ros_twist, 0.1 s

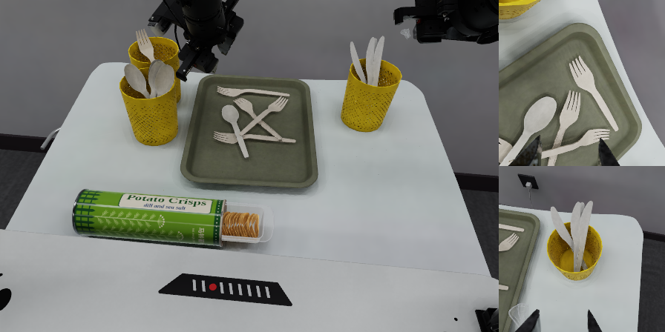R 346 -247 242, 69 12 -71, 17 -99 0, 30. L 441 54 123, 46 -8 -89, 76 -47 44, 35. Camera -166 -13 507, 68 0 -73, 4 -100 3

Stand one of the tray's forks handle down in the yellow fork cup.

right_twist: {linear: {x: -0.007, y: 0.003, z: 0.002}, angular: {x: -0.02, y: 0.06, z: 0.00}}
right_gripper: {position: 0.031}
left_twist: {linear: {x: 0.083, y: -0.068, z: -0.059}, angular: {x: -0.22, y: 0.15, z: 0.63}}
left_gripper: {position: 0.036}
